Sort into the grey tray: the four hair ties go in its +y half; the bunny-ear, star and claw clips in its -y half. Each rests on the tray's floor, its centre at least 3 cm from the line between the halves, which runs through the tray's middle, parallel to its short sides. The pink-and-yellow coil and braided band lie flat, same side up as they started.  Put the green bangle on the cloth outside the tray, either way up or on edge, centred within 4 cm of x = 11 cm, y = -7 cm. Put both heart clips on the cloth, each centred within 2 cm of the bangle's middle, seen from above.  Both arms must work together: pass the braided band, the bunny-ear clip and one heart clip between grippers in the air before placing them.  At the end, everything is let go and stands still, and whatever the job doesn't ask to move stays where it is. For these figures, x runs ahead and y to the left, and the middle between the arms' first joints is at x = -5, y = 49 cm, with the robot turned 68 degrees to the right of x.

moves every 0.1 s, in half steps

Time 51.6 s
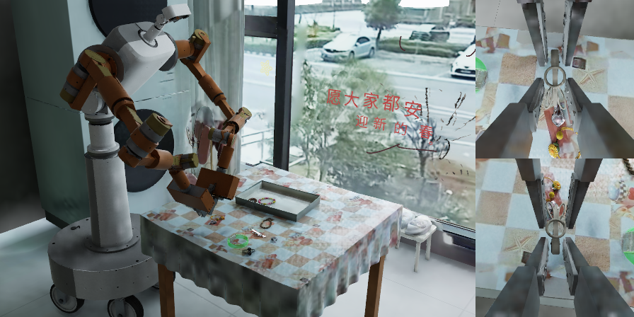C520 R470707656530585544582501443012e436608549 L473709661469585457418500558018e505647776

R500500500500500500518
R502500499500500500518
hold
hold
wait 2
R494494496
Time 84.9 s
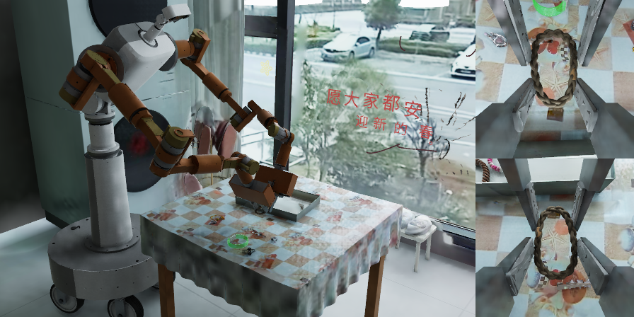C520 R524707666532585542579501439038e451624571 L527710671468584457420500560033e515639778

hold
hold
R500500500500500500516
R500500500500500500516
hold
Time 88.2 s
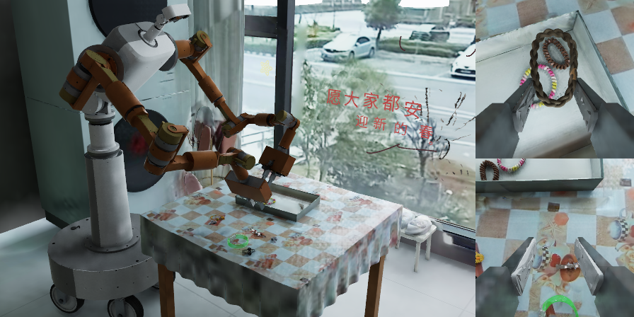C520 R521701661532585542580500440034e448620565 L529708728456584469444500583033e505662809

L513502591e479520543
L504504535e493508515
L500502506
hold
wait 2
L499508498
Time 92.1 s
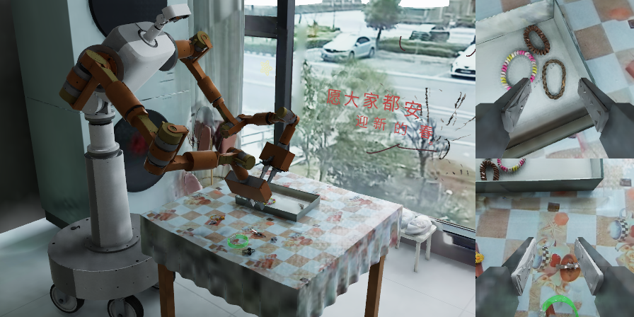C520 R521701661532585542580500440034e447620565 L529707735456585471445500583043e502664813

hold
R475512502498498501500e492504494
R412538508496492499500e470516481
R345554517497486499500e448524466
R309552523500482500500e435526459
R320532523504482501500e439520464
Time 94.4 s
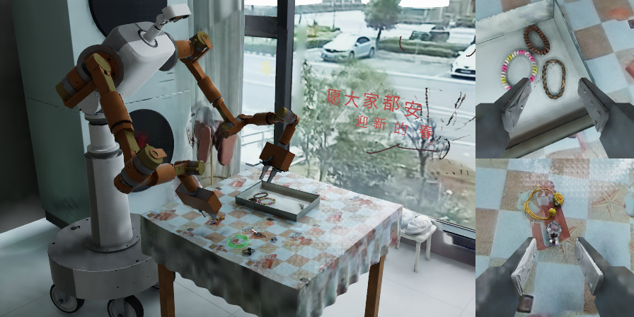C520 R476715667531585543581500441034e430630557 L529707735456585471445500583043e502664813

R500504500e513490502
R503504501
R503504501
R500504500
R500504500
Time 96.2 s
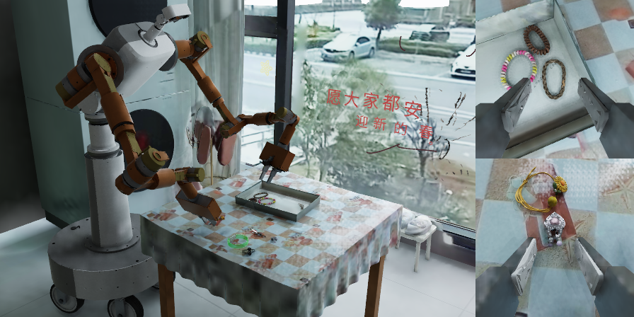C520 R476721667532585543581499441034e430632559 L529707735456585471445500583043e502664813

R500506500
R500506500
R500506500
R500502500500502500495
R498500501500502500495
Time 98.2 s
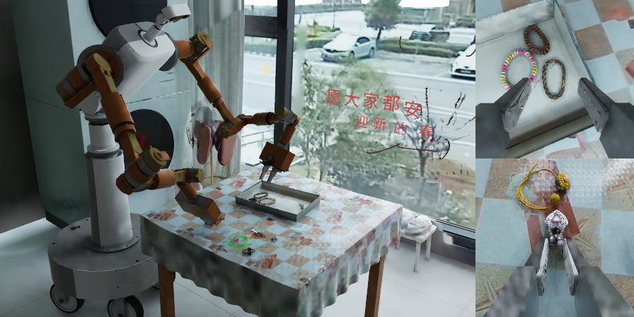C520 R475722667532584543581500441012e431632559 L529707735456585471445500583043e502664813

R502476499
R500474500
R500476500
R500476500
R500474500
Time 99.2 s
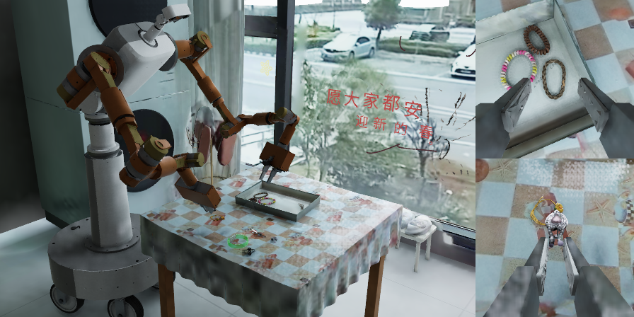C520 R476708667532584543581500441012e434625556 L529707735456585471445500583043e502664813

R502484499
R502496499
hold
hold
L499500492e501500497
L492498471501496497500e501498491
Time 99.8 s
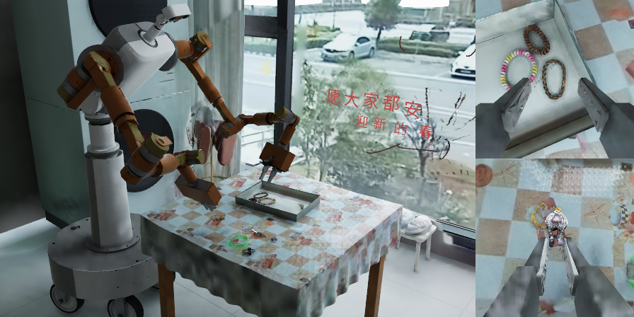C520 R476707667532584543581499441012e435623556 L529708734456585471444500583043e503664813

L483496445502490495500e503496484
L470496421502488495500e504492475
L459494402502486495500e506490468
L446492390502482493500e506488462
L432490384500482494500e503486461
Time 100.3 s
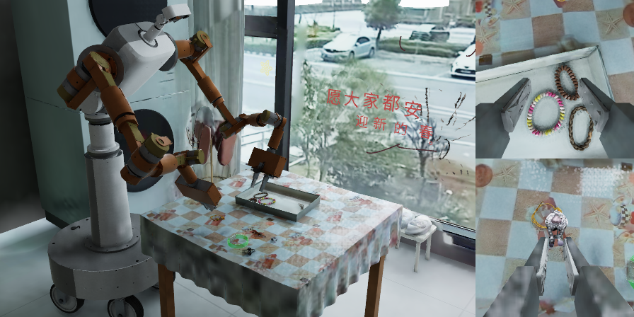C520 R476707667532584543581499441012e435623556 L518706709466588467432501573043e504661805

L419490384497484499500e504486456
L408492390496484501500e502484457
L401492401496484501500e501484460
L402492416497486503500e501486461
L408494431496490506500e501486466
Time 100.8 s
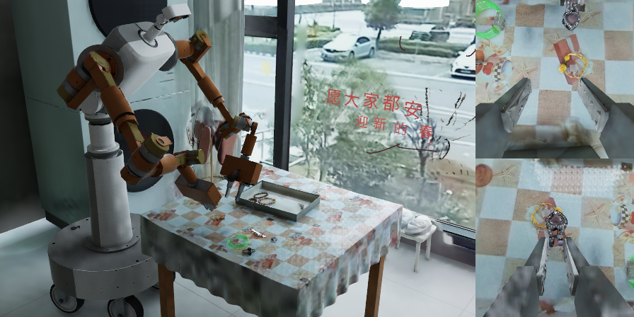C520 R476707667532584543581499441012e435623556 L493704682469586459421501561043e504657794

L420498448496492506500e499490473
L439498464497494503500e499492479
L464500481e499494485
L487500494e500498494
hold
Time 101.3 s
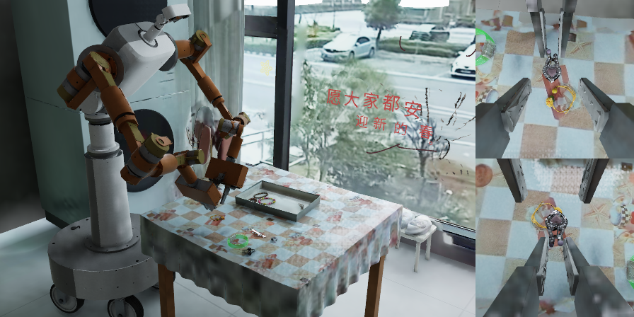C520 R476707667532584543581499441012e435623556 L481704676469585457419500559043e504656790

hold
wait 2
L499504496
L498508494
L496508495
L497508497
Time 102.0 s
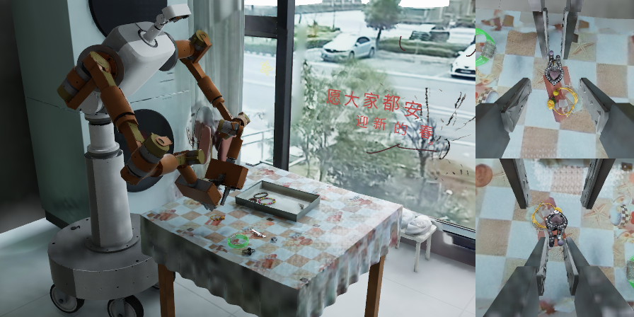C520 R476707667532584543581499441012e435623556 L481705674469584456419500558043e503656790

L497506497
L497506497
L497506497
L497506497
L497504497
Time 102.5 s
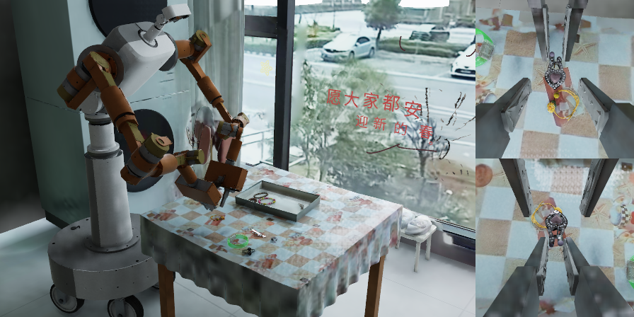C520 R476707667532584543581499441012e435623556 L481706674469584456419500558043e503656789

L499504498
L499504498
L497504497
L497502497
L499502498
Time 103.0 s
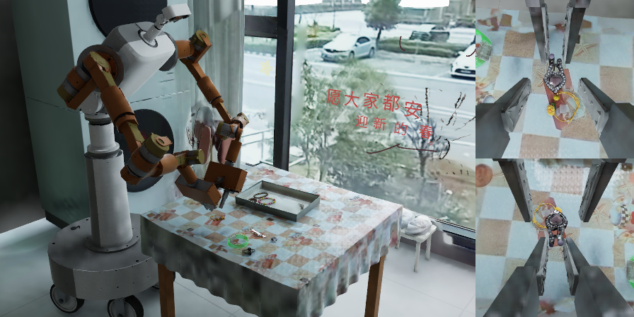C520 R476707667532584543581499441012e435623556 L480707673469584456419500558043e502656788

L499504498
L497504497
L497504497
L497504497
L497502497
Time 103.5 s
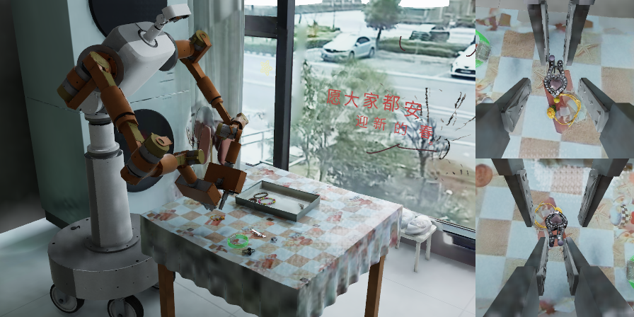C520 R476707667532584543581499441012e435623556 L480708672469584456419500558043e502656788

L497504499
hold
hold
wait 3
L500500500501500502495
L500500500501500502495
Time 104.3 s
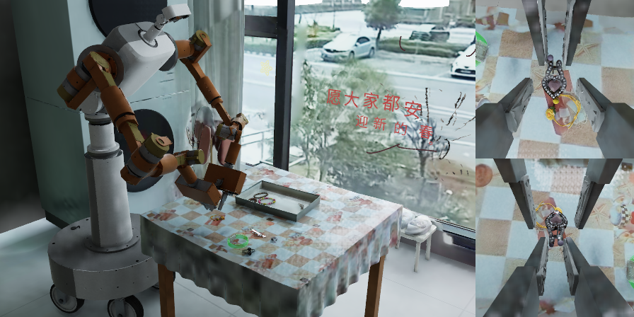C520 R476707667532584543581499441012e435623556 L479709672469584457419500558039e501656787

L500500500500500500495
L500500500500500500495
L500500500500500500495
L500500500500500500495
L500500500500500500495
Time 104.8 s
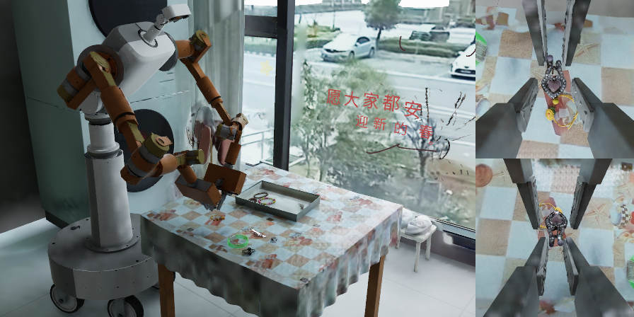C520 R476707667532584543581499441012e435623556 L479709672468584457419500558028e501656787

L500500500500500500495
L500498500500500500495
L500500500500500500495
L500500500500500500495
L500500500500500500495
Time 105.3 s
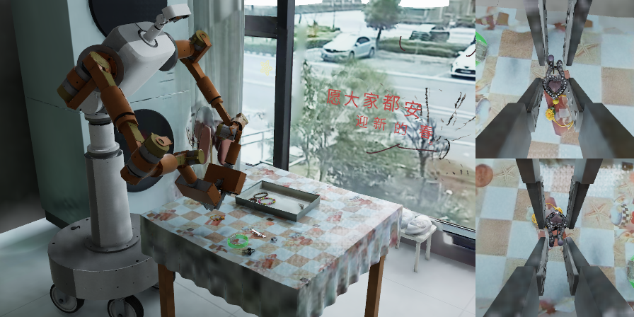C520 R476707668532584543581500441012e435623556 L479709672469584457419500558019e501656787

L500500500500500500495
L500500500500500500495
L500500500500500500495
L500500500500500500508
hold
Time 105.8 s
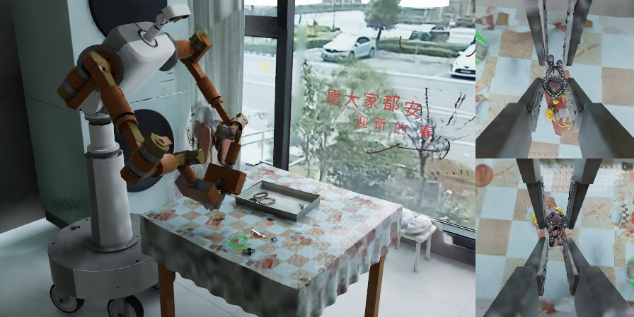C520 R476707668532584543581500441012e435623556 L479709672469584457419500558019e501656787

hold
hold
R500500500500500500518
R500500500500500500518
hold
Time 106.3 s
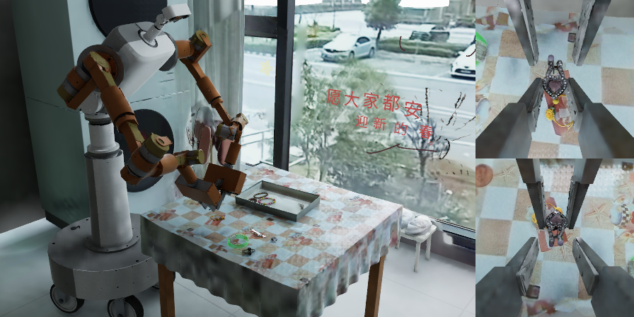C520 R476707668532584543581500441030e435623556 L479709672469584457419500558019e501656787

hold
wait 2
R495492493
R492484488
R490482484
R488482483
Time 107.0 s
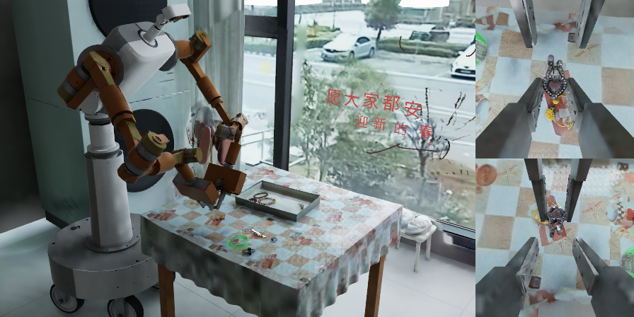C520 R474704665532584543581500441030e433621553 L479709672469584457419500558019e501656787

R490482482
R490482484e504470486
R495490491e508478493
R501496497
hold
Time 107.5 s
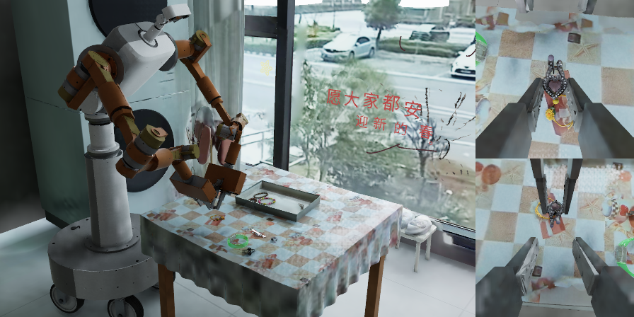C520 R472701662532584543581500441030e433616551 L479709672469584457419500558019e501656787

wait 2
L508502497502496499500e500500500
L531504491504484499500e504496499
L559508488504472499500e508494499
L585512483504462499500e513492500
L604512482506452498500e514490497
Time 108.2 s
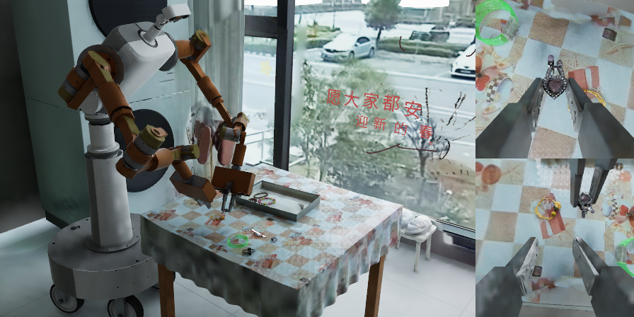C520 R472701662532584543581500441030e433616551 L493711669480586454407498536019e503655787

L617508484503446497500e516488497
L624504486501446497500e516486497
L626502491499446498500e516486497
L621498493497448497500e516486497
L609496497497454497500e514488497
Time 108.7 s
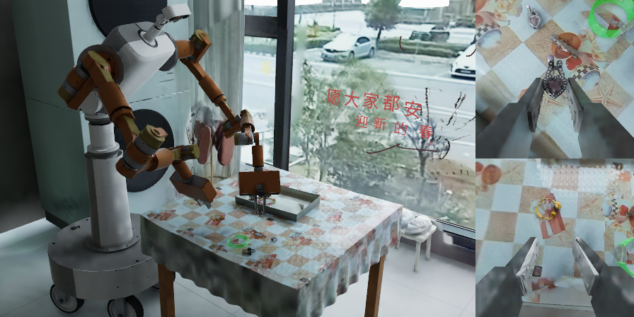C520 R472701662532584543581500441030e433616551 L526712666507586450401500485019e507652786

L591494500495462498500e512490498
L566492500495472498500e508492499
L539496503497484499500e506496500
L515498501e502498499
hold
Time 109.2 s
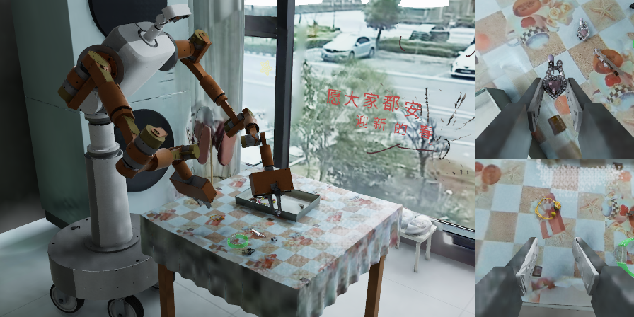C520 R472701662532584543581500441030e433616551 L539711666517585450405500468019e509650785

hold
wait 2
L497512499
L497524499
L497526499
L497526499
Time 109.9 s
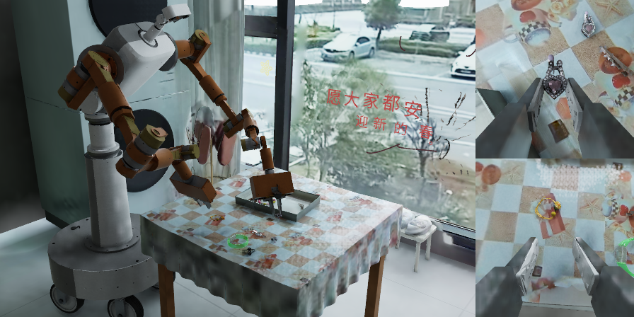C520 R472701662532584543581500441030e433616551 L539715666517585450406500467019e508651785

L497528499
L497528499
L498522501
L498518501
L500514500
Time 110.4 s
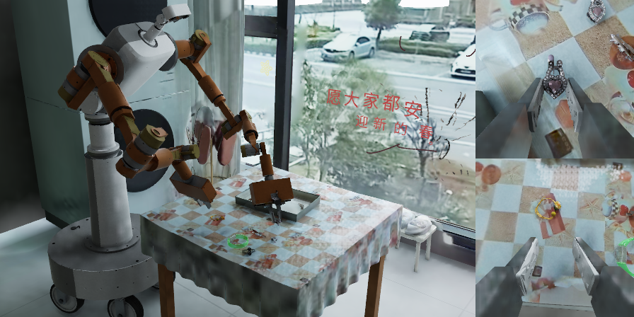C520 R472701662532584543581500441030e433616551 L539721666517585450406500467019e506652784

L500510500
L500508500
L500508500
L498504501500500500514
L498500501500500500513
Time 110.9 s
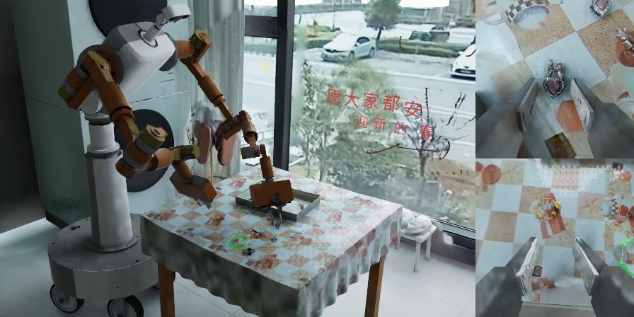C520 R472701662532584543581500441030e433616551 L539722666518585450406500467031e505652784

hold
hold
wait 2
L500490500
L500480500
L499474498
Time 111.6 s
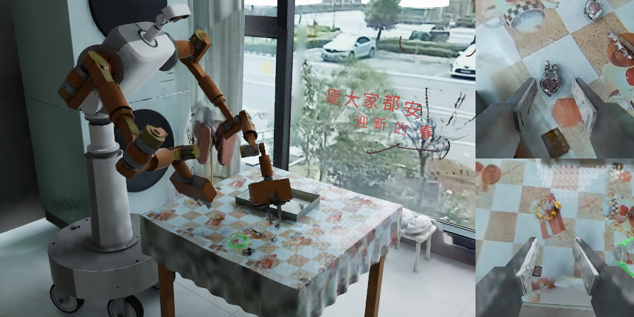C520 R472701662532584543581500441030e433616551 L538720666517585450405500468032e505652784

L502474499
L502472499
L500474500
L500474500
L500472500
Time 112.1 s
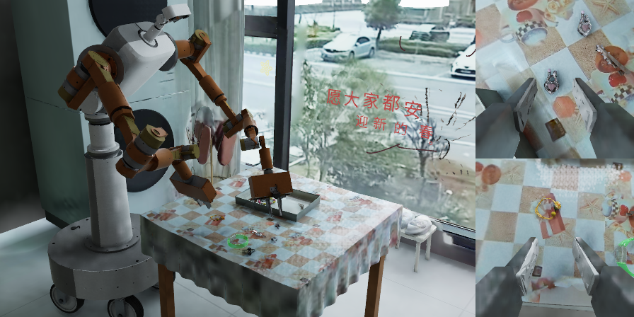C520 R472701662532584543581500441030e433616551 L538714666517585450405500468032e507651785

L502472499500500500540
L502474499500500500540
L500486500500500500531
L500496500500500500512
hold
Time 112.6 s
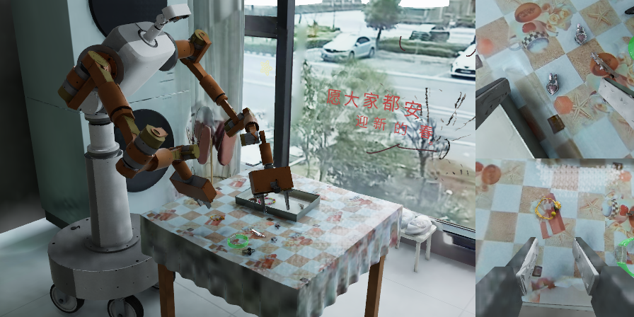C520 R472701662532584543581500441030e434616551 L538709666517585450405500468084e509650785

hold
hold
R503506509499496503500e512502509
R518522532499488503500e535506528
R535538558501478504500e560510551
R552542575501474502500e575508569
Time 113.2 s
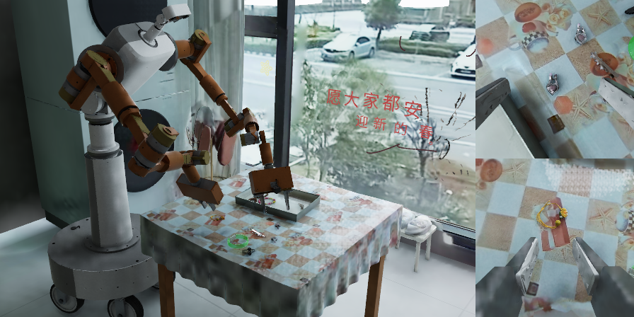C520 R477708670525585546587501451030e441618558 L538709666517585450405500468084e509650785

R561534576500476500500e578502576
R557522567501480497500e564496568
R541512543501488497500e541496545
R517502519e515498518
R503500503
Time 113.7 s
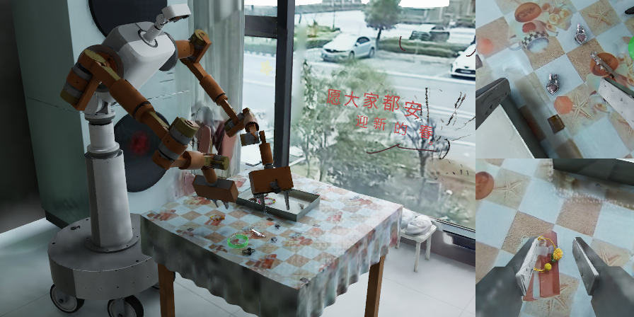C520 R487712683520584550593500463030e454617571 L538709666517585450405500468084e509650785

hold
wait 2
R500504500
R499506498
R499506498
R500506500
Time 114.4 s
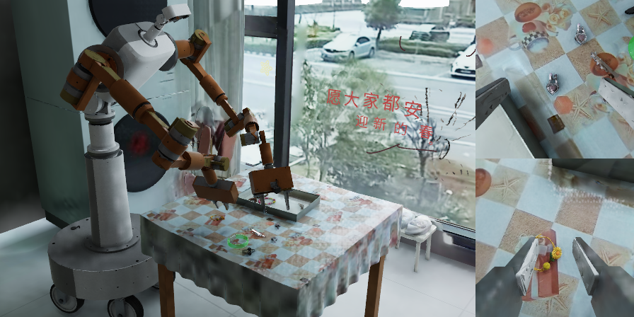C520 R487713682520585549593500462030e453618570 L538709666517585450405500468084e509650785

R499506498
R499506498
R500506500
R500504500
R498504501
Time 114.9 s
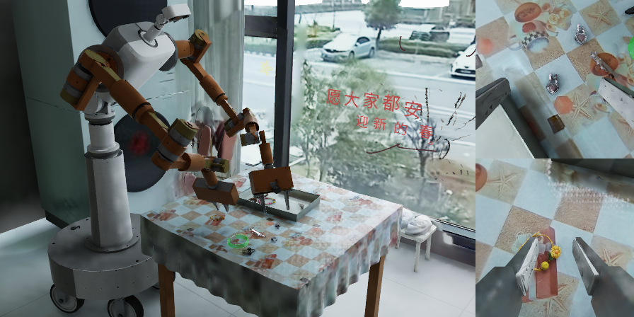C520 R488714681520585549593500462030e453618570 L538709666517585450405500468084e509650785

hold
R500504500
R500504500
R500504500
R500506500
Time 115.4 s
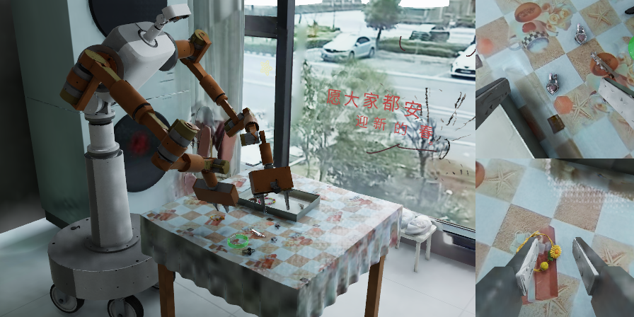C520 R488715681520585549593500462030e453619571 L538709666517585450405500468084e509650785

R500506500
R498504501
R498504501
hold
hold
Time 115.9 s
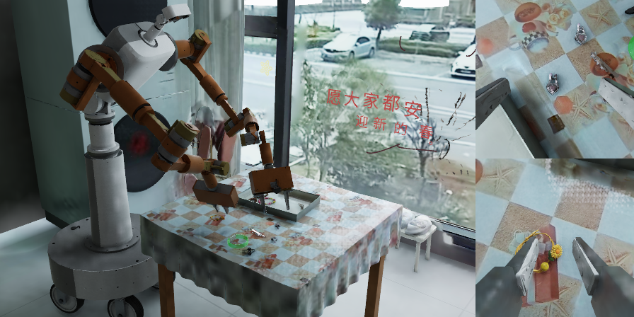C520 R487716681520585549593500462030e453619571 L538709666517585450405500468084e509650785

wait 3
R500508500
R500516500
R500518500
R500518500
R498514501
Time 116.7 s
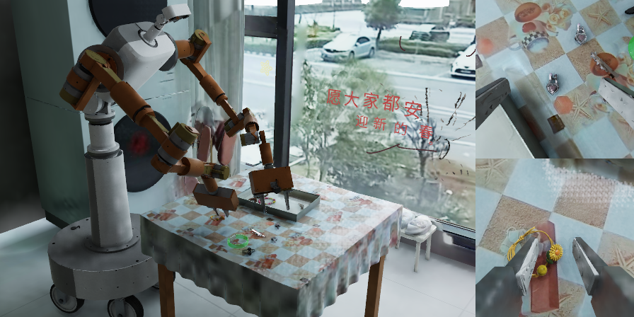C520 R487720681520585549593500462030e452621572 L538709666517585450405500468084e509650785

R498512501
R500510500
R500506500
R501504502
R500506500
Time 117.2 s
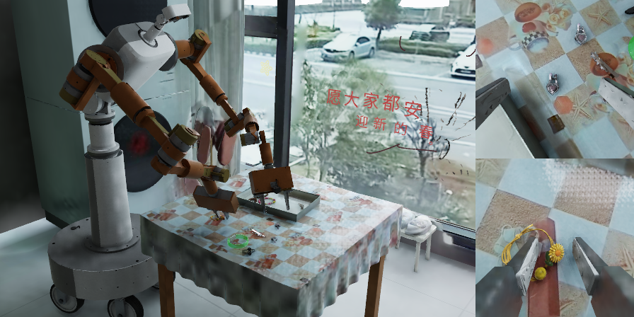C520 R488722681520585549593500462030e452623573 L538709666517585450405500468084e509650785

R500504500500500500495
R498500501500500500495
R500500500500500500495
R500500500500500500495
R500500500500500500495
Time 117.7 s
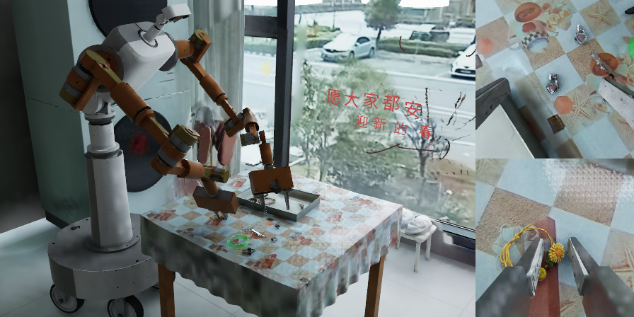C520 R487723681520585549593500462019e452623573 L538709666517585450405500468084e509650785

R500500500500500500495
R500500500500502500495
R500500500500500500495
R498500501500500500495
R501498502500500500495
